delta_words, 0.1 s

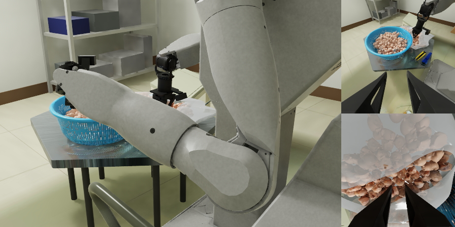R -32 524 1378, -5 100 5, -68 0 -73, 30. L -221 331 952, 2 53 85, 100 0 -2, 46. Camera 571, 0 36 93, 100 1 0

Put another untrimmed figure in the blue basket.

R left 1 down 13 near 2 tipaway 0 open 1 L open 1
